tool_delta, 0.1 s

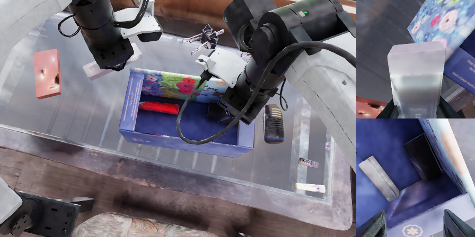R 140 470 167, 1 100 0, 60 0 80, 54. L -114 456 256, 2 100 2, 47 1 -88, 30. Camera 625, 3 96 28, 100 -3 0

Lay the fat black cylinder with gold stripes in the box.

R450542481500502540512 L507526473503506514488
